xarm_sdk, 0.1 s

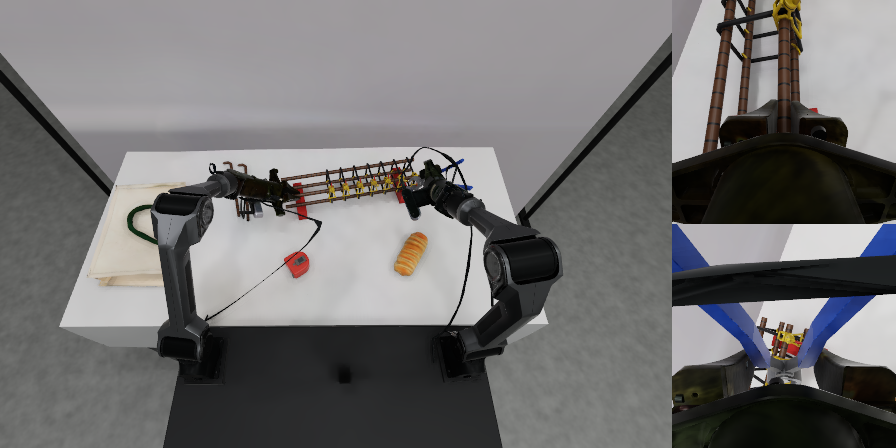R 438 -274 220, 74 -7 -66, -64 -38 -67, 51. L 468 116 110, 32 -66 -68, -95 -19 -26, 12. Camera -161 3 1003, 51 -1 -86, -1 -100 1
right.set_servo_cartesian([437.5, -273.8, 220.4, -134.8, -19.4, -77.4])
right.set_gripper_position(439)
left.set_servo_cartesian([467.5, 115.7, 109.5, -159.0, -43.5, -93.6])
left.set_gripper_position(102)

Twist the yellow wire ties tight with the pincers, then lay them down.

right.set_servo_cartesian([442.4, -271.0, 220.7, -133.8, -19.2, -77.1])
right.set_gripper_position(402)
left.set_servo_cartesian([467.5, 115.7, 109.5, -159.0, -43.4, -93.5])
left.set_gripper_position(0)
